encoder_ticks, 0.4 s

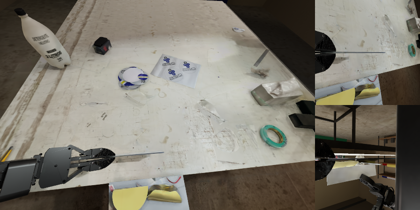R joints 70 -26 9 -101 109 -5 -67, -4 -106 15, 69 73 2, -3 0 100, 3. L joints 91 71 53 -147 19 2 -32, 202 142 119, 15 -77 -62, -98 -3 -20, 3. Camera 161 15 520, 50 -8 -86, -6 -100 6
2840,1754,2155,903,3291,1989,1284,3,3088,2857,2647,374,2266,2070,1683,3

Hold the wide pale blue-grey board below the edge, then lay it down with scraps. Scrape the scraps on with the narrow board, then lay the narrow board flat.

2855,1744,2146,883,3284,1985,1296,0,3083,2858,2642,421,2242,2015,1695,0
